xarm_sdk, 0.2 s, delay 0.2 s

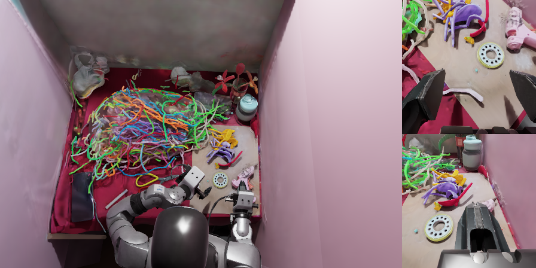R 231 -168 93, 95 -5 -30, -5 -100 -1, 0. L 238 -25 75, 52 -51 -68, -63 -77 9, 79. Camera 42 -20 1108, 34 1 -94, 5 -100 1
right.set_servo_cartesian([231.3, -167.8, 93.3, -179.0, -72.7, -3.9])
right.set_gripper_position(0)
left.set_servo_cartesian([238.2, -24.6, 74.7, 172.3, -46.4, -34.0])
left.set_gripper_position(840)

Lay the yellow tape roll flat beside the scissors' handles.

right.set_servo_cartesian([231.5, -167.8, 93.4, -179.0, -72.7, -3.9])
left.set_servo_cartesian([252.0, -96.2, 52.3, 179.8, -43.2, -41.5])
left.set_gripper_position(846)
